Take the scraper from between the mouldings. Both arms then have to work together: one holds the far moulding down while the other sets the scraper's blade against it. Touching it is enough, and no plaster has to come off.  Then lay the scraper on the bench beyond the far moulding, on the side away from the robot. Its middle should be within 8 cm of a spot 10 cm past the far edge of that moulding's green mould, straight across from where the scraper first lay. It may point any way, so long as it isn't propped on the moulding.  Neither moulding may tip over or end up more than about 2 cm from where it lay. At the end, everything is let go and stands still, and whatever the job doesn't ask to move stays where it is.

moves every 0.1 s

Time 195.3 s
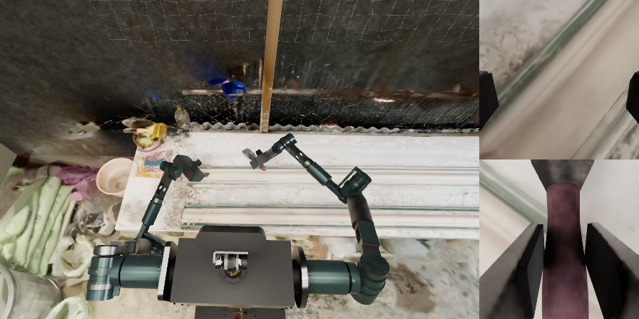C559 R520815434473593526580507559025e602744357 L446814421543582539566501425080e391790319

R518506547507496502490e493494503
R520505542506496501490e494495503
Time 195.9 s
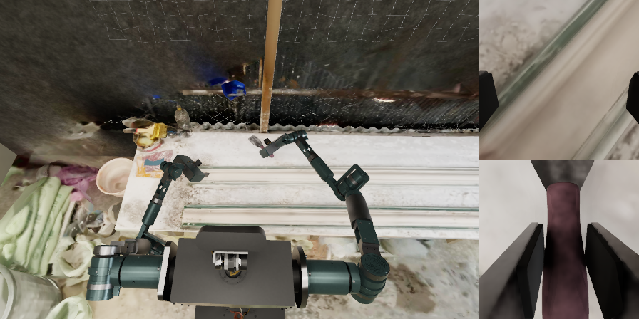C559 R531818455470589535576501564025e599741358 L446814421543582539566501425080e391790319

R503501504e498500500
hold
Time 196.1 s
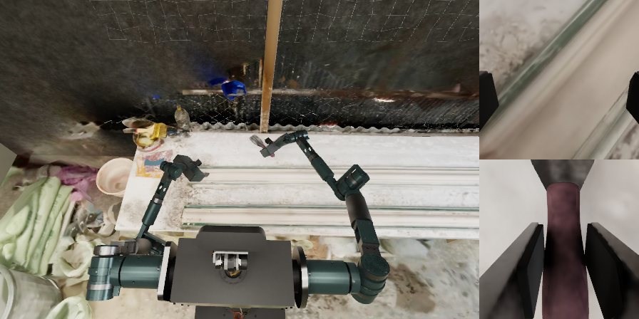C559 R532818455470589535577501564025e599741358 L446814421543582539566501425080e391790319

hold
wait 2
R500505500
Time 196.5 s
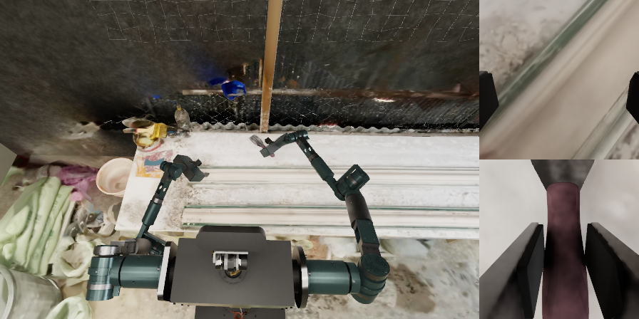C559 R531818456469589535577501564025e599742358 L446814421543582539566501425080e391790319

R500510499
R499512499
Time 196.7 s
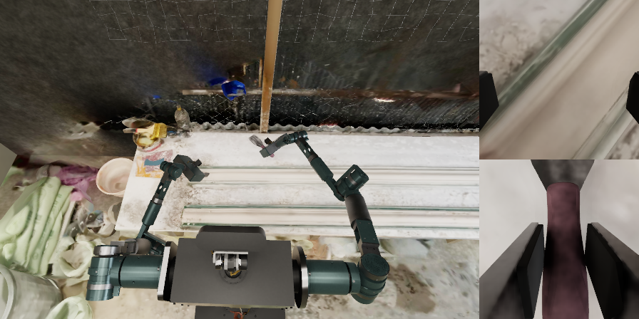C559 R531819456469588535576501564025e598742358 L446814421543582539566501425080e391790319

R499513499
R499512499
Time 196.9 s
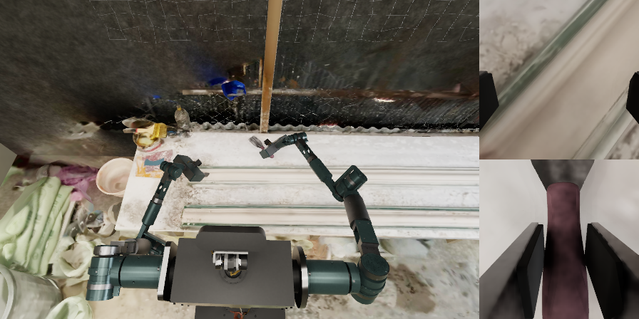C559 R531822456469588535576501564025e597743357 L446814421543582539566501425080e391790319

R499512498
R500510499
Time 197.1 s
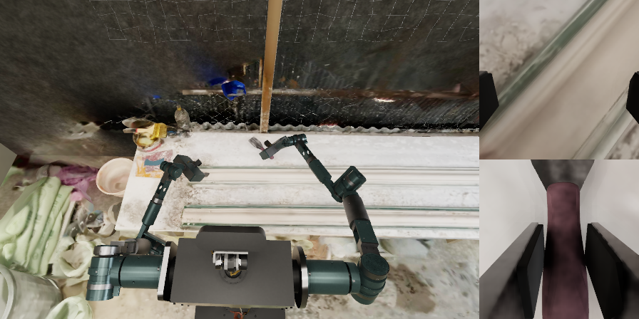C559 R531824455469588535576501564025e596744357 L446814421543582539566501425080e391790319

R500507500
R500505500
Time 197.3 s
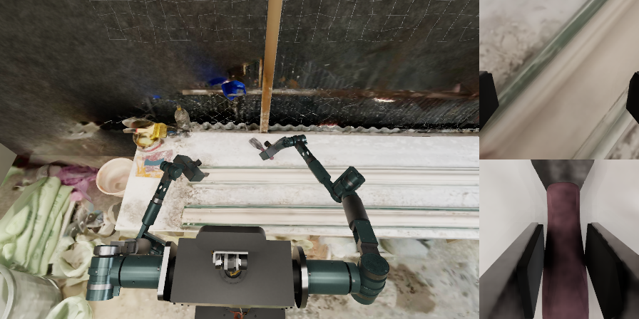C559 R531826455469588535576501564025e596744357 L446814421543582539566501425080e391790319

R500505500
R500503500500500499521
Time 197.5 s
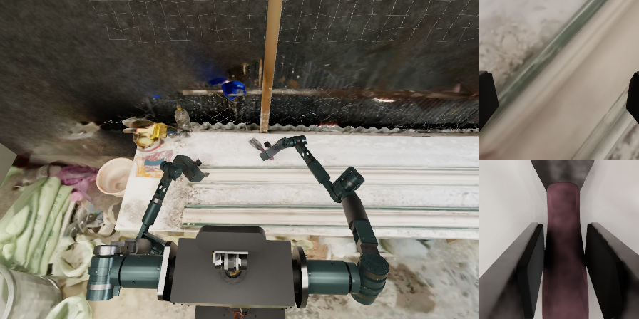C559 R531826455469588535576501564027e595745357 L446814421543582539566501425080e391790319

R499501499500500499521
R499500499500500500516
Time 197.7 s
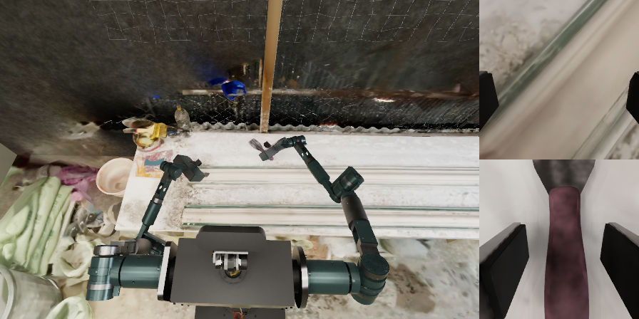C559 R531827455470589535576501565045e595745357 L446814421543582539566501425080e391790319

R500501500
hold
hold
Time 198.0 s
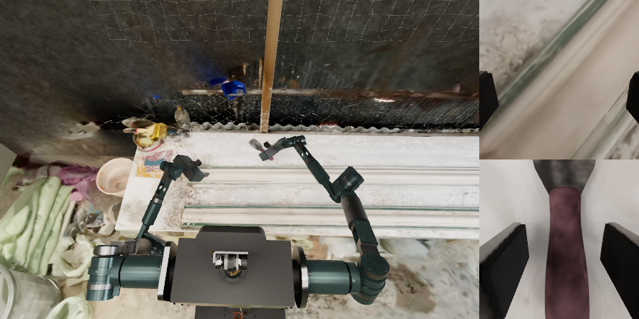C559 R531827455470589535576501565045e595745357 L446814421543582539566501425080e391790319

R500495500500500500512
R500490500500500500512
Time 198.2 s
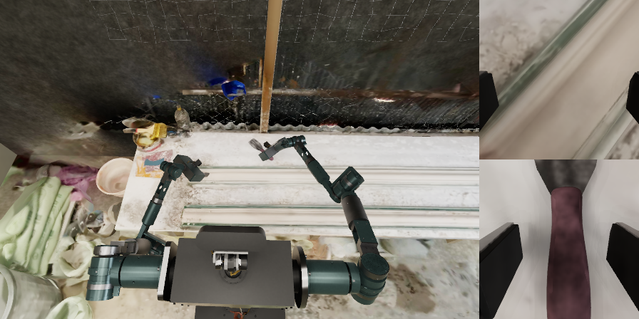C559 R530826455470589535576501565055e595744357 L446814421543582539566501425080e391790319

R500486500500500500527
R501486501500500500524
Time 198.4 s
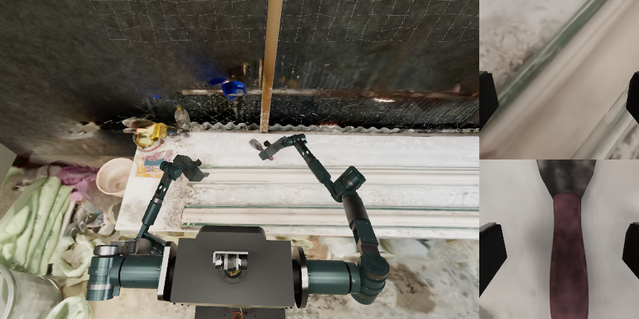C559 R530823455470589535576501565077e596744357 L446814421543582539566501425080e391790319

R501485501500500500507
R501486500
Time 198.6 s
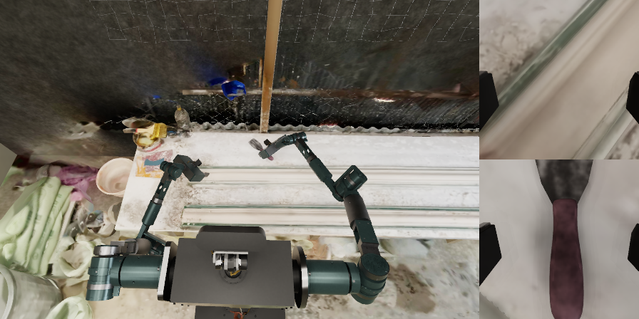C559 R531820455470589535576501565081e597742358 L446814421543582539566501425080e391790319

R500486501
R500486501
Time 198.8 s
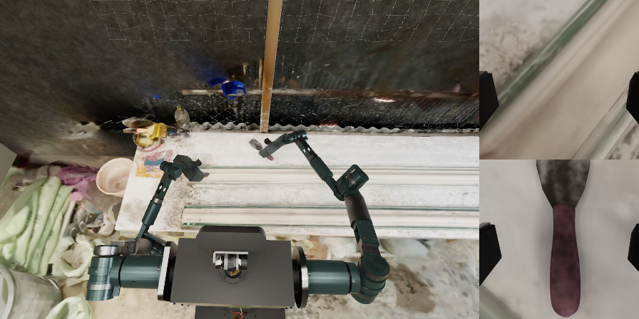C559 R531817455470589535576501565081e598741358 L446814421543582539566501425080e391790319

R500485500
R500485500
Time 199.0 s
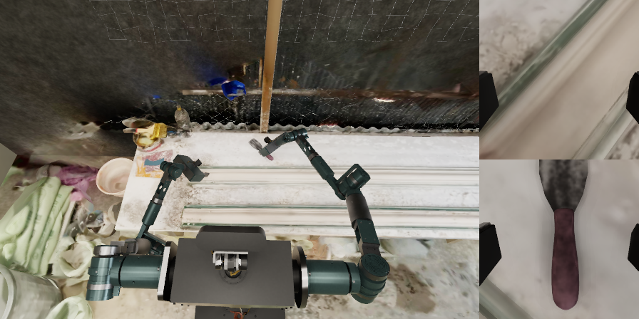C559 R531814455470589535576501565081e599740358 L446814421543582539566501425080e391790319

R501491501
R501497501
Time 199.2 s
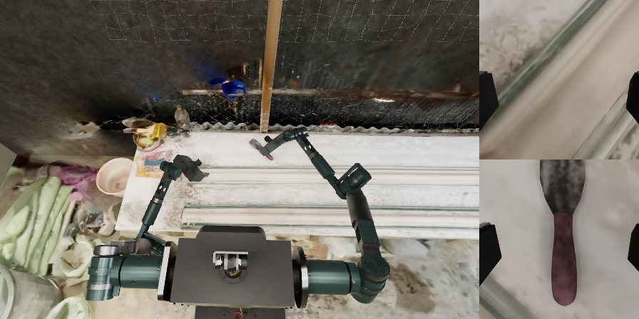C559 R531813455470589535576501565081e600740359 L446814421543582539566501425080e391790319

hold
hold
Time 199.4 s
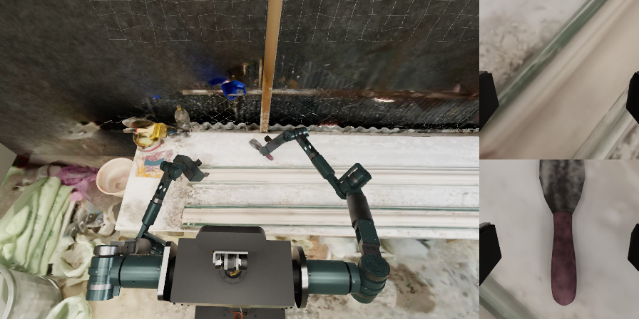C559 R531813455470589535576501565081e600740359 L446814421543582539566501425080e391790319

hold
hold
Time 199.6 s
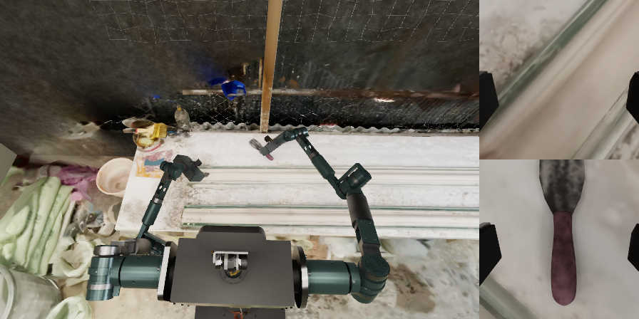C559 R531813455470589535576501565081e600740359 L446814421543582539566501425080e391790319

hold
hold
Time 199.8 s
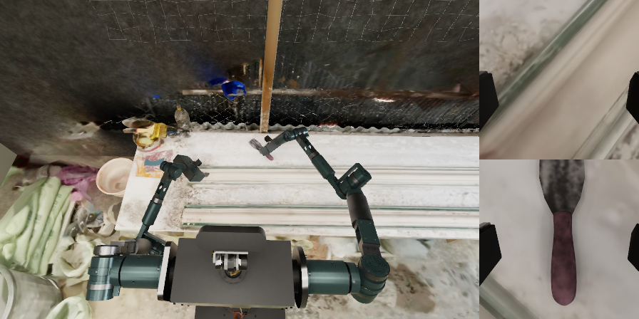C559 R531813455470589535576501565081e600740359 L446814421543582539566501425080e391790319

hold
hold
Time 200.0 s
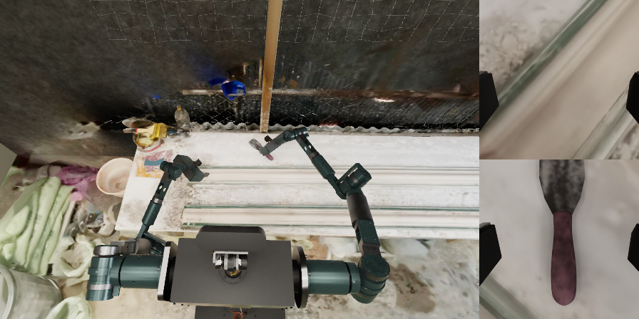C559 R531813455470589535576501565081e600739359 L446814421543582539566501425080e391790319

hold
hold
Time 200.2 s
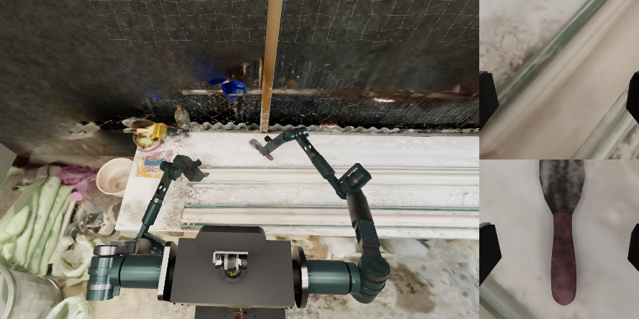C559 R531813455470589535576501565081e600739359 L446814421543582539566501425080e391790319

hold
hold
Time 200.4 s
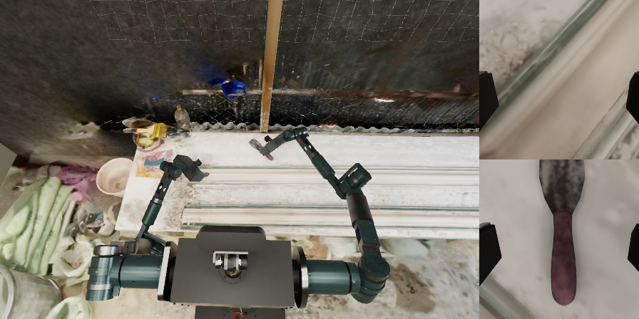C559 R531813455470589535576501565081e600739359 L446814421543582539566501425080e391790319

done
